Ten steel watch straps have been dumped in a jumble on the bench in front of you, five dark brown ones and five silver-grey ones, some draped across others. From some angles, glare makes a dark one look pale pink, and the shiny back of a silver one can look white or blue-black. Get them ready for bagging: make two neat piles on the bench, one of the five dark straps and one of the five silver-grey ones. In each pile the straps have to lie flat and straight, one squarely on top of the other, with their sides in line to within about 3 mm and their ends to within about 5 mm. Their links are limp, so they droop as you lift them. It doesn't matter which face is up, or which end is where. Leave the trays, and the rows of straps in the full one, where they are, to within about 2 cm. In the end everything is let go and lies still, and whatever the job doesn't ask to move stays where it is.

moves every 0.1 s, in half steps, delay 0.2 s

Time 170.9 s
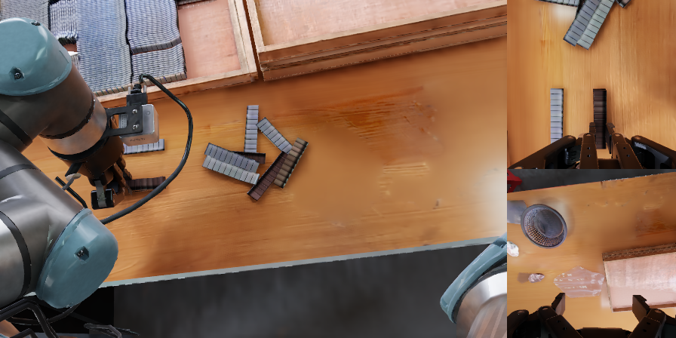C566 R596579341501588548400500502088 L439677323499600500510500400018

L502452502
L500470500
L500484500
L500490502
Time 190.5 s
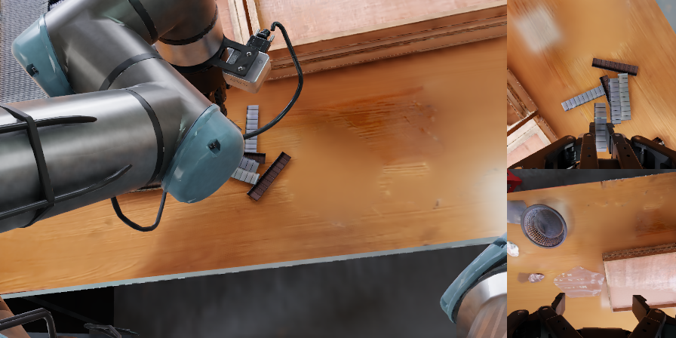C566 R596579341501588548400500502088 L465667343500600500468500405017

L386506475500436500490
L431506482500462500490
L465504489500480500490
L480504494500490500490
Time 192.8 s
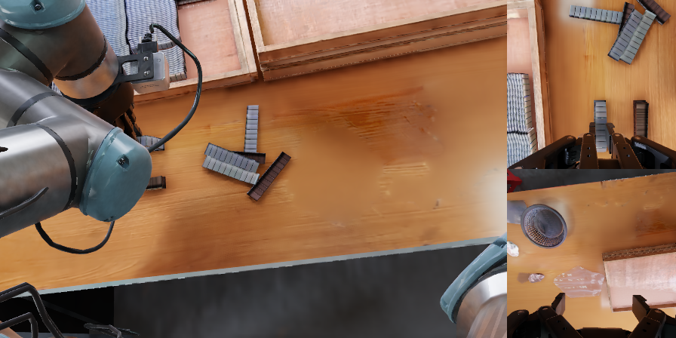C566 R596579341501588548400500502088 L442675339500600500509500400017

L500510500
L500506500500500502514
L500504498500500502509
L500472498500500500509
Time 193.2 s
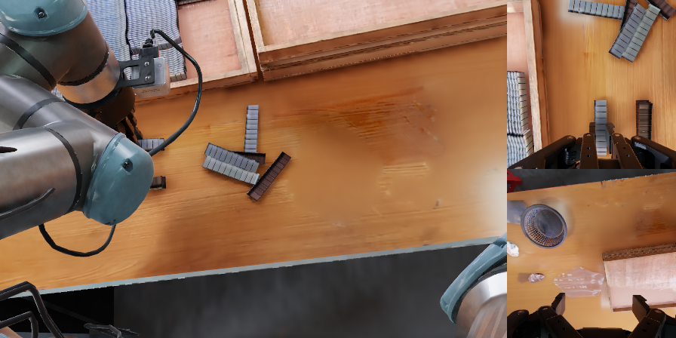C566 R596579341501588548400500502088 L441677339500600500509500400017

L500442498500500500509
L500442500500500500508
L502450502
L502468502
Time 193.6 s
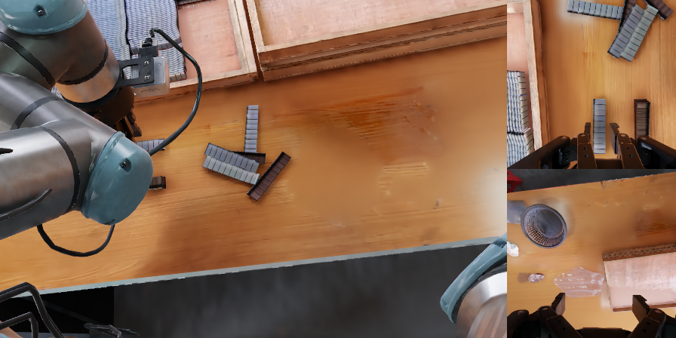C566 R596579341501588548400500502088 L441675339500600500509500400028

L502482502
L502490502
L502494502
hold
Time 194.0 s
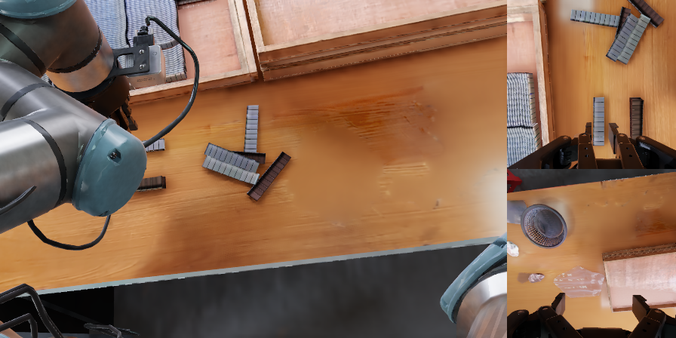C566 R596579341501588548400500502088 L441670339500600500509500400027

hold
hold
hold
hold
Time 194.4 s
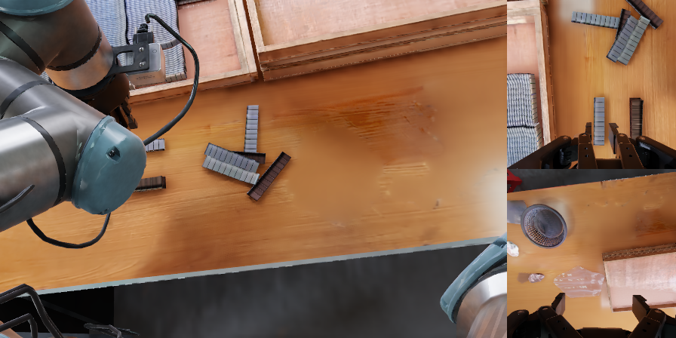C566 R596579341501588548400500502088 L441670339500600500509500400027

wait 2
L504502500500496500500
L510502503498490500500
L518502505498482500500
L525500508498472500500
L533500511500464500500
L541500511500458500500
L549500514500450500500
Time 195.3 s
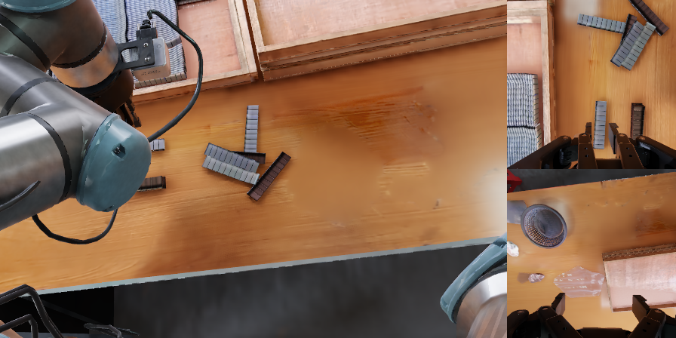C566 R596579341501588548400500502088 L443670340500600500516500401027

L555500517500446500500
L561500517500440500500
L567502518500436500500
L571502516500432500500
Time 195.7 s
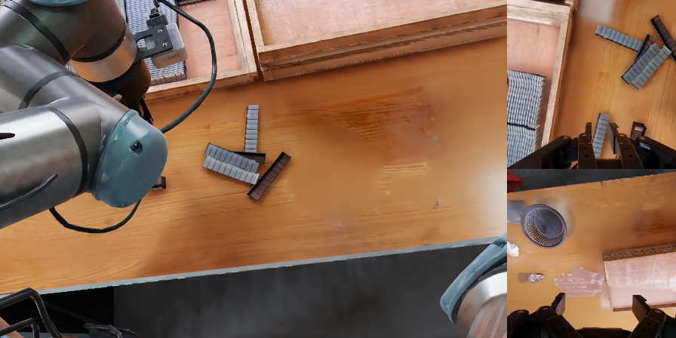C566 R596579341501588548400500502088 L449670341500600500535500406027

L575502514500428500500
L577504514500426500500
L579504513500426500500
L579504511500426500500
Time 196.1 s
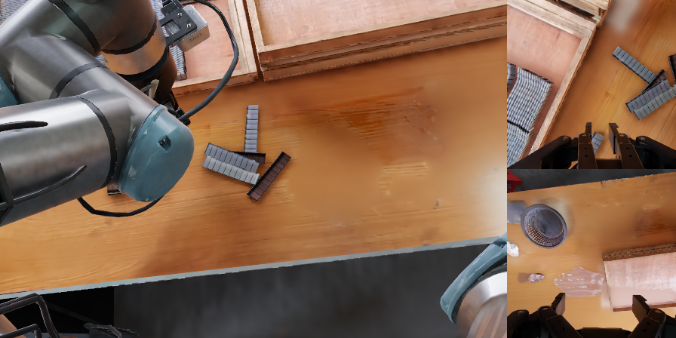C566 R596579341501588548400500502088 L457670343500600500560500420027

L580504509500426500500
L578506506500428500500
L576506504500430500500
L574506504500434500500
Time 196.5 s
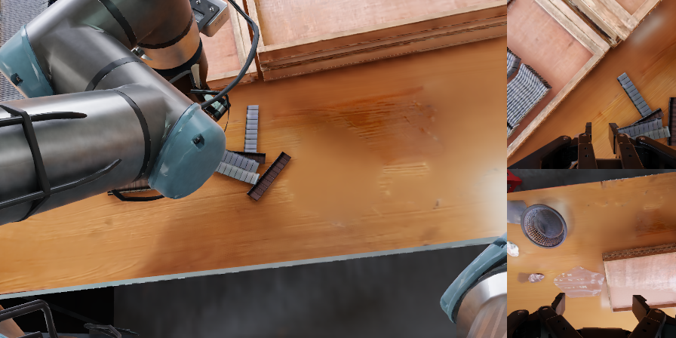C566 R596579341501588548400500502088 L467670344500600500581500442027

L570506502500436500500
L564506501500442500500
L558506499500446500500
L552506498500454500500
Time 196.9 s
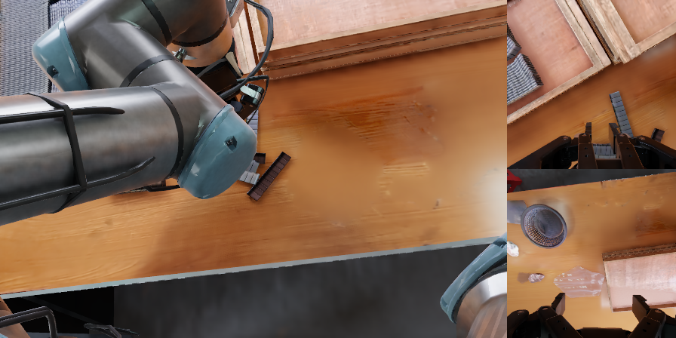C566 R596579341501588548400500502088 L476671345500600500594500467027

L544506498500460500500
L536504499500468500500
L526504498500478500500
L516502499500486500500
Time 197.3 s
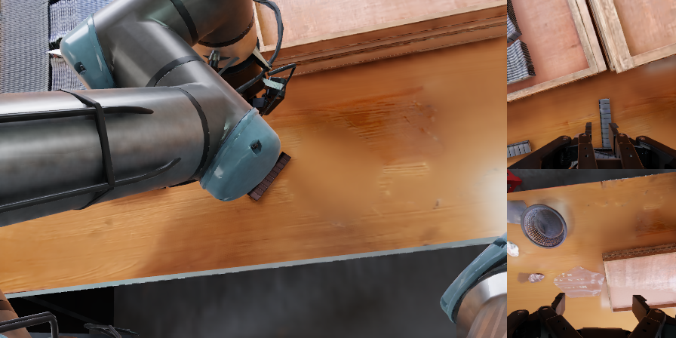C566 R596579341501588548400500502088 L482672345500600500599500487027

L510502501500492500500
L504500500
hold
hold
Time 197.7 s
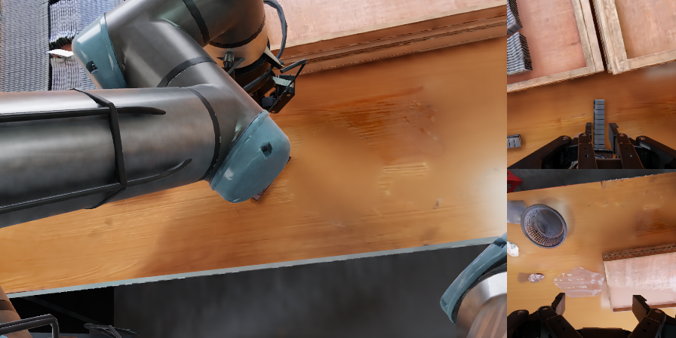C566 R596579341501588548400500502088 L484672345500600500600500494027

hold
hold
L500512500
L498524500500498502500
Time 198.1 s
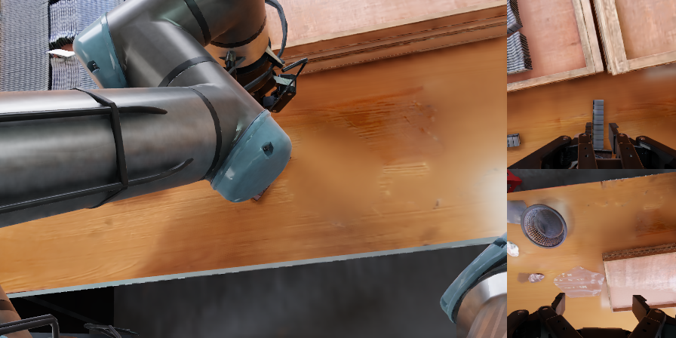C566 R596579341501588548400500502088 L485672345500600500600500495027

L498534498
L498542498
L498540498500496500500
L498530498
L498520498
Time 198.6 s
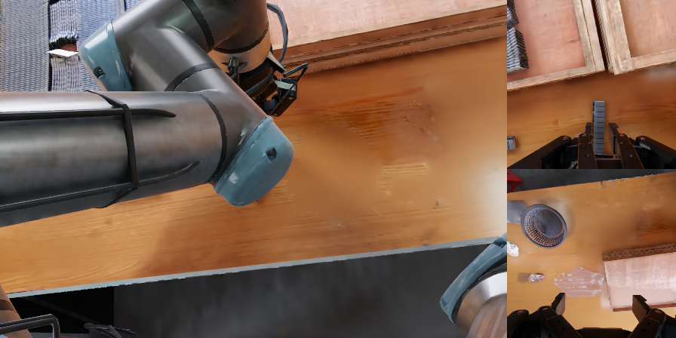C566 R596579341501588548400500502088 L485676345500600500600500496027

L498512498
L498506498
hold
hold
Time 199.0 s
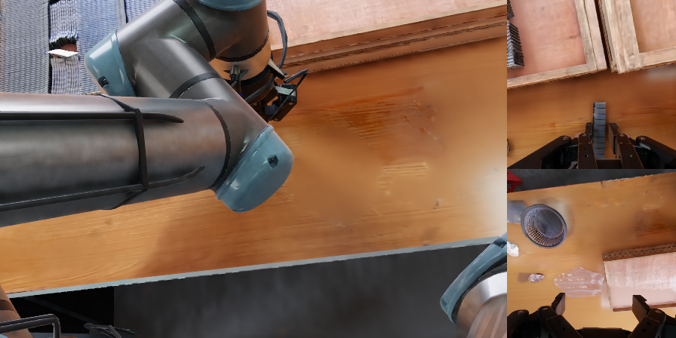C566 R596579341501588548400500502088 L485678345500600500600500497027

L498498500500500500482
L498498502500500500482
L500498502500500500482
hold
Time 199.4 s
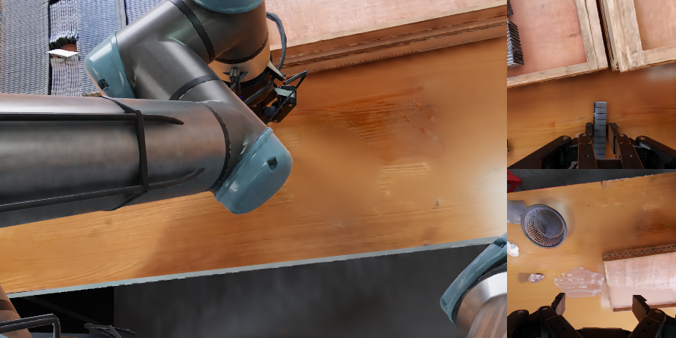C566 R596579341501588548400500502088 L485679344500600500600500497027

L500456500500502500490
L500416500500502500491
L502418502500502500491
L502432502500500500491
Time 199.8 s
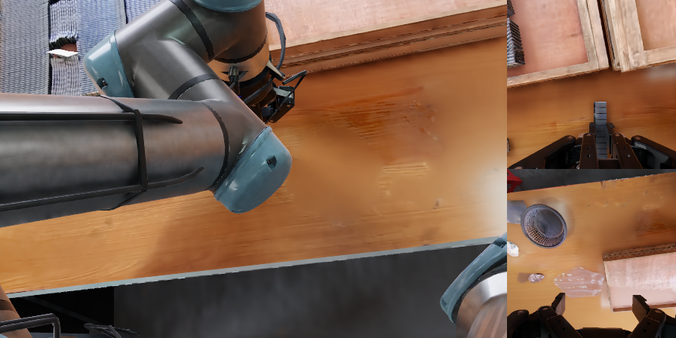C566 R596579341501588548400500502088 L484678344500600500600500497018

L502458502
L502476500
L502488500
L502492500
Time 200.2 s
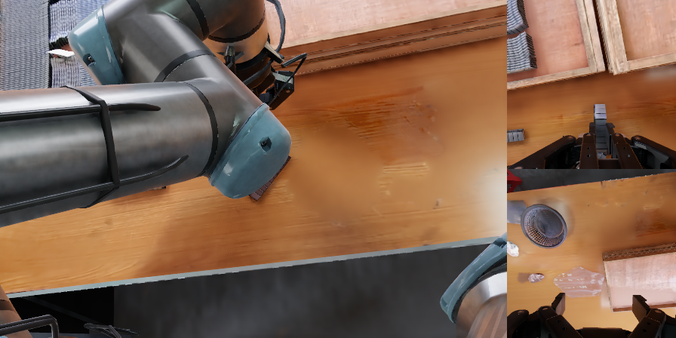C566 R596579341501588548400500502088 L484669344500600500600500497018

L502496500
hold
hold
hold
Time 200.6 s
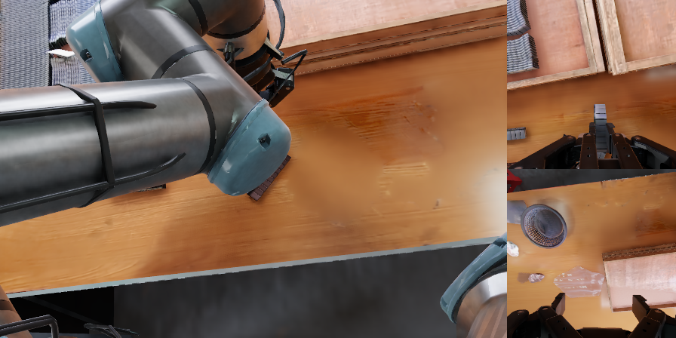C566 R596579341501588548400500502088 L484668344500600500600500497018

hold
L498502502
L494502502500506500490
L486500501500512500490
L478500502500520500490
L468500501500528500490
L460498501500536500490
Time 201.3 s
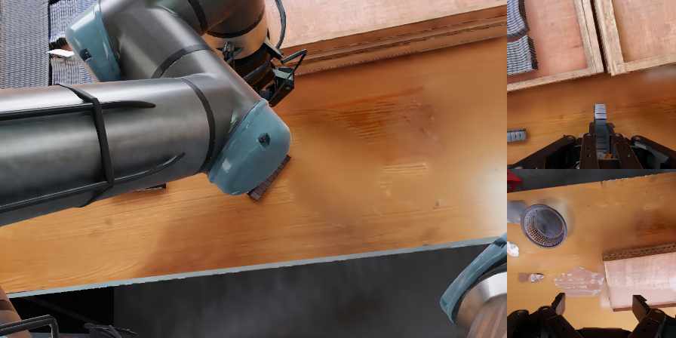C566 R596579341501588548400500502088 L484668345500600500600500495018

L452498502500544500490
L444498501500550500490
L438498499500556500490
L432498498500560500490
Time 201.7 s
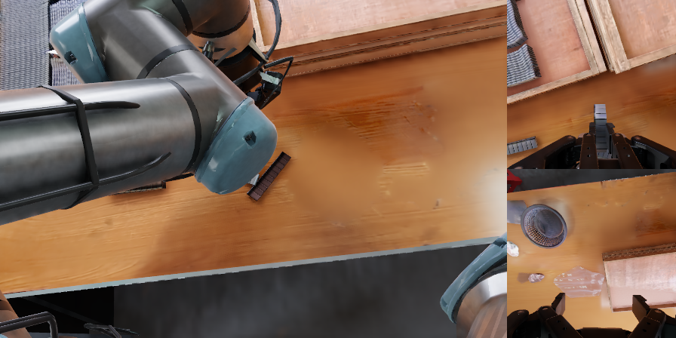C566 R596579341501588548400500502088 L480668345500600500598500481018

L428498496500566500490
L424500494500568500490
L422500494500572502490
L420500491500574502490
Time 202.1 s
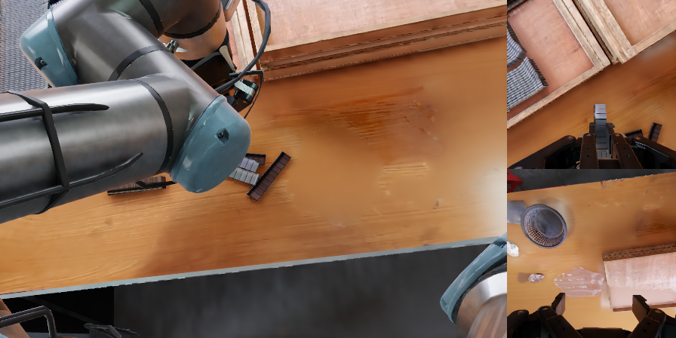C566 R596579341501588548400500502088 L471668345500600500589500454018

L421500489500576502490
L419500487500576500490
L421502485500574500490
L423502484500572500490
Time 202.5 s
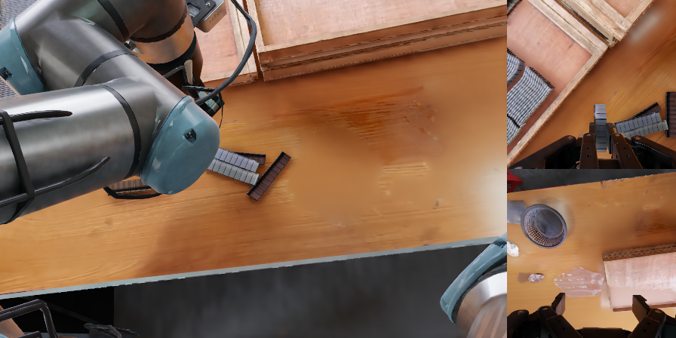C566 R596579341501588548400500502088 L462667344500600500571500429018

L427502482500570500490
L431502482500568500490
L435504483500564500490
L441504483500560500490
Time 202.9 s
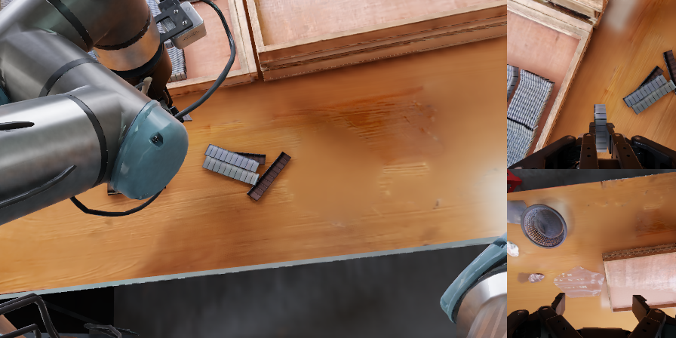C566 R596579341501588548400500502088 L453667342500600500547500411017

L445504483500554502490
L453504484500548500490
L459502487500540500490
L467502487500532500490
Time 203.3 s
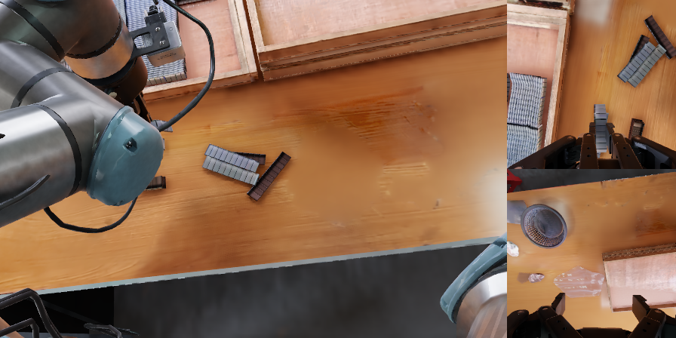C566 R596579341501588548400500502088 L446668340500600500524500403017

L477502490500522500490
L485502493498514502490
L490502495498508502490
L494502496
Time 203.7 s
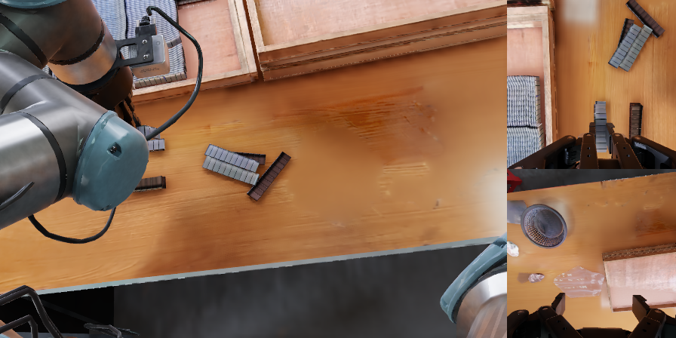C566 R596579341501588548400500502088 L443668339500600501511500401017

L496502498
hold
hold
hold
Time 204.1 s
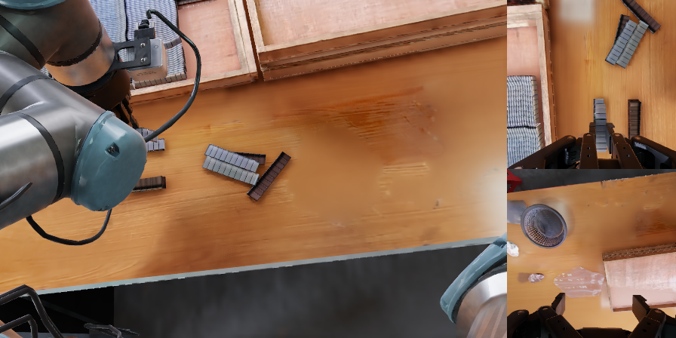C566 R596579341501588548400500502088 L442668339500600500509500400017

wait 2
L500512500
L500522500
L500532500
L498534498
L498536498
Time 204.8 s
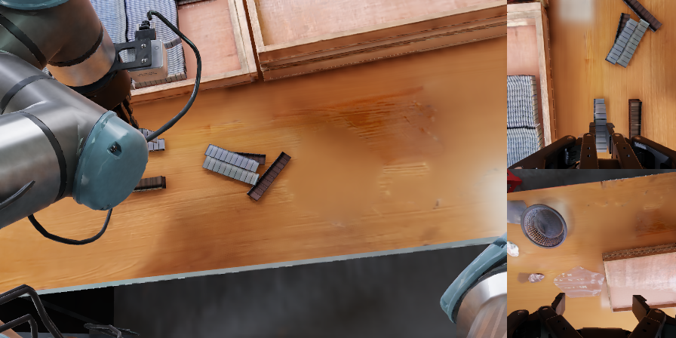C566 R596579341501588548400500502088 L442669339500600500509500400017

L498534500
L498534500
L500530500
L500522498
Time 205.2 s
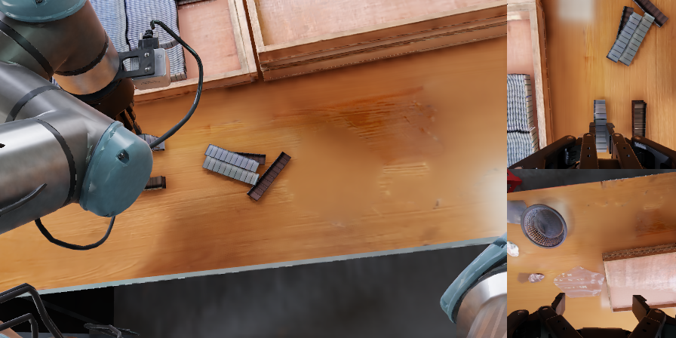C566 R596579341501588548400500502088 L442673339500600500509500400017

L500514498
L500508498500500500514
L500504498500500500509
L500472498500500500509
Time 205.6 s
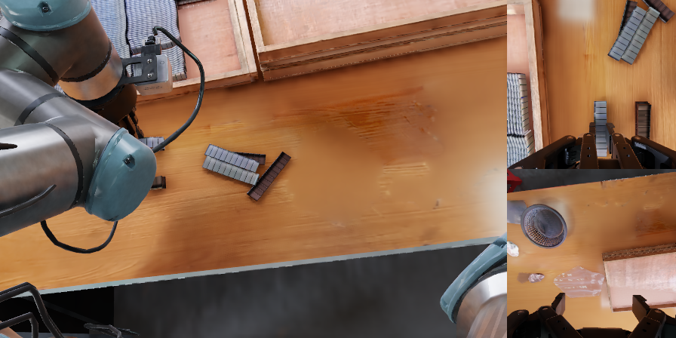C566 R596579341501588548400500502088 L442676339500600500509500400017

L500442500500500500509
L500442500500500500508
L500450502
L500468500
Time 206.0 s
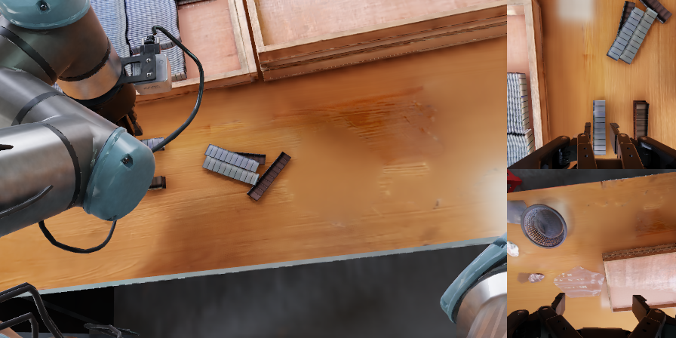C566 R596579341501588548400500502088 L442673339499600499509499400026

L500482500
L500490500
L500494502
L500496502
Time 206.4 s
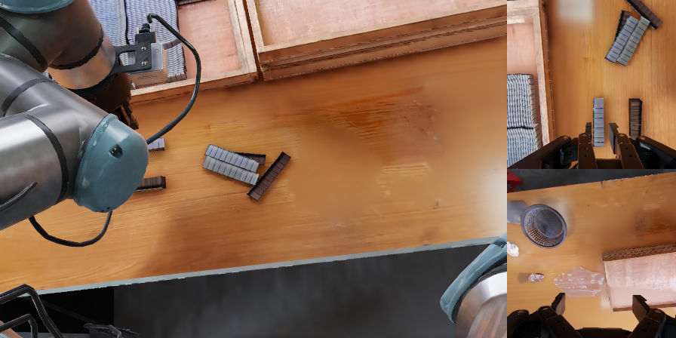C566 R596579341501588548400500502088 L442670339499600499509499400027

hold
hold
hold
hold
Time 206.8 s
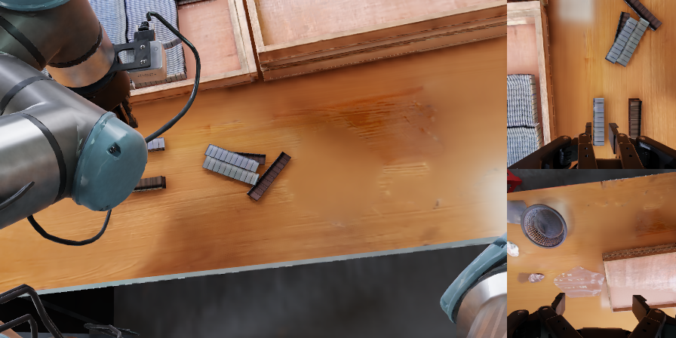C566 R596579341501588548400500502088 L442669339499600499509500400027

hold
L524502500500508500500
L585506497500530498500
L660510485500558498500
L728514467500582500500
L755516445500592500500
L703512448500574500500
L663512449500560500500
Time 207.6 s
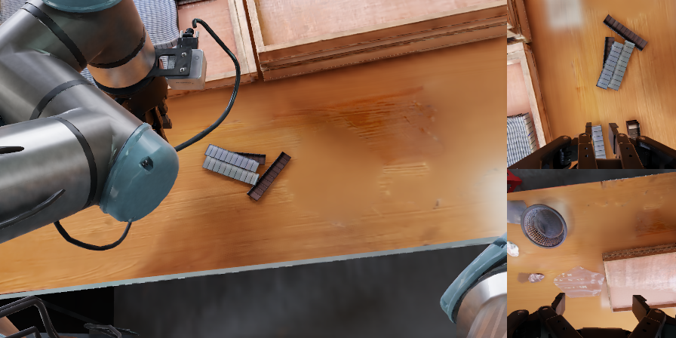C566 R596579341501588548400500502088 L461670337500600500484500401027

L601508464500538500500
L560504477500522500500
L533502487500512500500
L517502493
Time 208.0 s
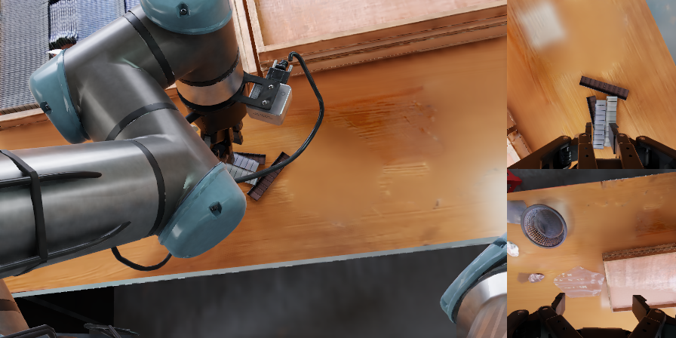C566 R596579341501588548400500502088 L479671332500600500463500407027

L508502497
L504502498
hold
hold
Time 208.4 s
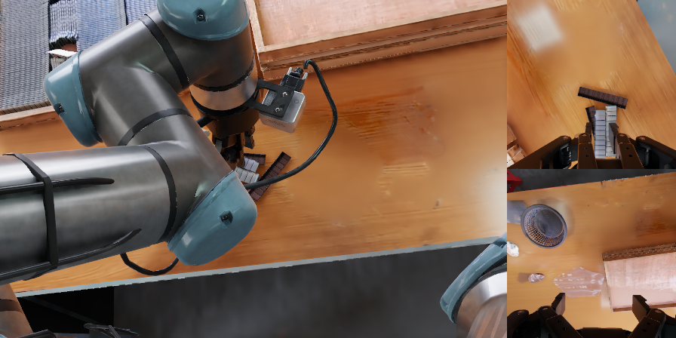C566 R596579341501588548400500502088 L482671331500600500460500409027

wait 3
L498512500
L498522500
L498534498
L496544498
L496538498
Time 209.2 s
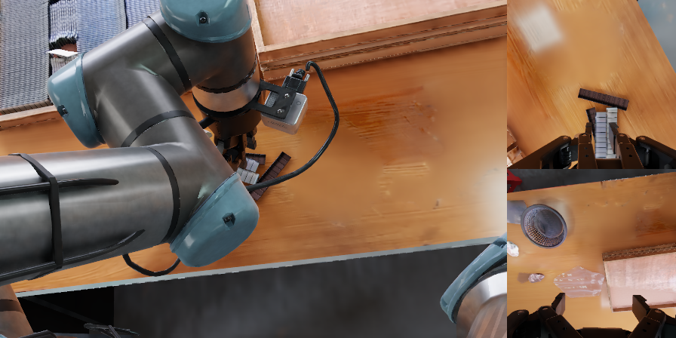C566 R596579341501588548400500502088 L482672331500600500459500409027

L496528498
L498518498
L498510498
L498506498
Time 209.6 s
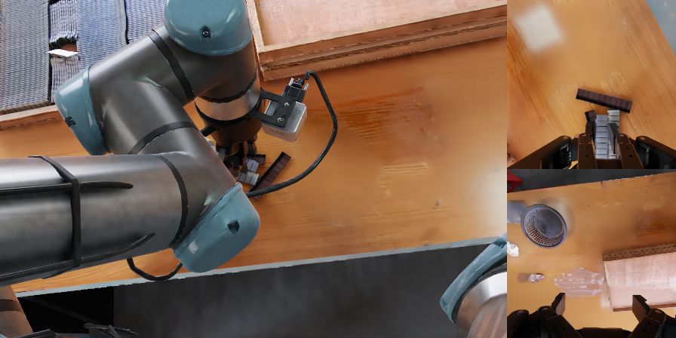C566 R596579341501588548400500502088 L482677331500600500459500409027

L498504498
hold
L500500500500498500482
L500498500500498500482
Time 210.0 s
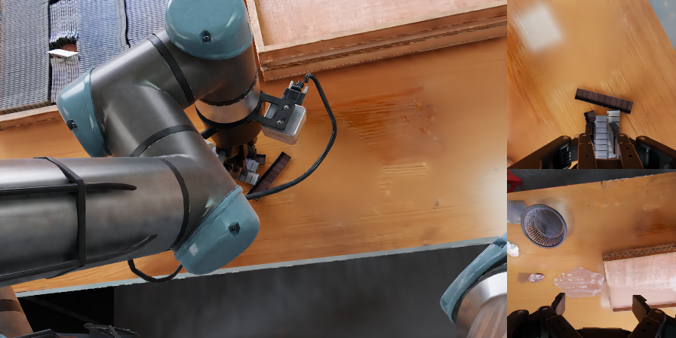C566 R596579341501588548400500502088 L482678331500600500460500409027

L500498500500498500482
hold
L500472500500500500490
L500446500500500500491
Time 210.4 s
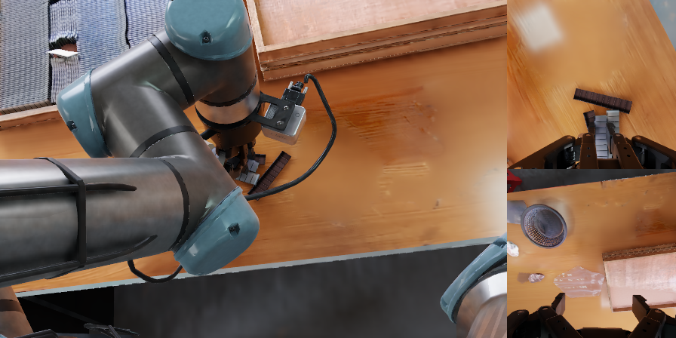C566 R596579341501588548400500502088 L482678331500600500460500408018

L502422502500500500491
L502406502500500500491
L502424502
L502444502
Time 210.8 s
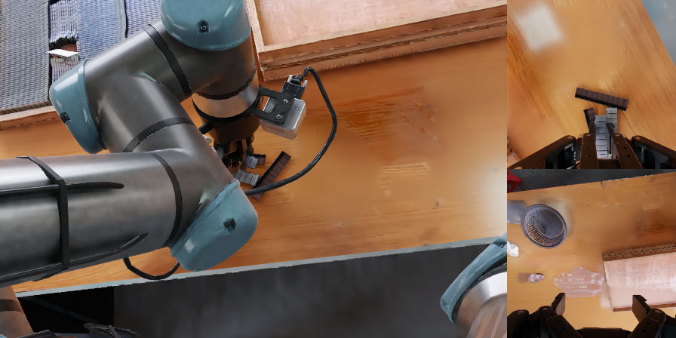C566 R596579341501588548400500502088 L482673331499600500460499408018

L500468500
L500482500
L500490500
L502494502
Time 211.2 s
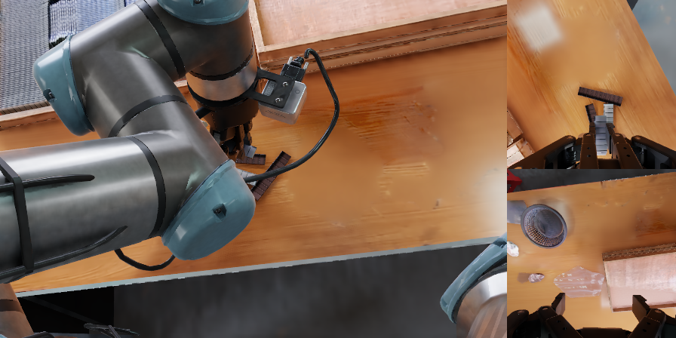C566 R596579341501588548400500502088 L482665331499600499460499408018

hold
hold
hold
hold
